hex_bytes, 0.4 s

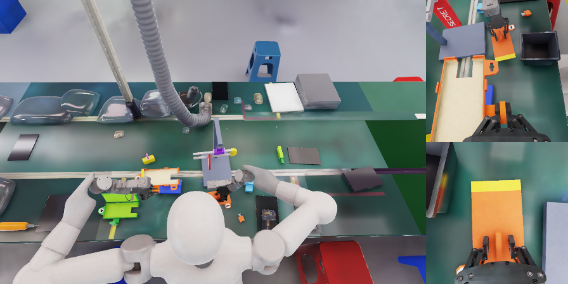R 48 1226 436, -49 87 -10, -21 0 98, 31. L -255 1021 389, 69 70 18, 9 15 -98, 8. Camera 1244, 1 84 55, 100 -2 0

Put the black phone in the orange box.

7F67F16337FA8148008C7800800800800800800FFF
